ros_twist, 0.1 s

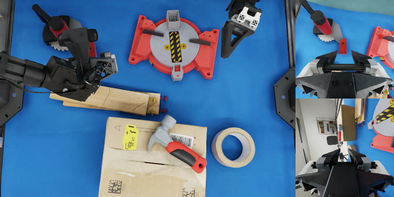R 85 -191 176, -87 37 -34, 33 -8 -94, 30. L 108 173 54, 65 11 -76, 18 -98 2, 53. Camera -178 7 784, 23 0 -97, 2 -100 1

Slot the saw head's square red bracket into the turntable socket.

right_twist: {linear: {x: 0.000, y: 0.000, z: 0.000}, angular: {x: 0.00, y: 0.00, z: 0.00}}
right_gripper: {position: 0.030}
left_twist: {linear: {x: 0.000, y: 0.000, z: 0.000}, angular: {x: 0.01, y: 0.02, z: -0.02}}
left_gripper: {position: 0.054}
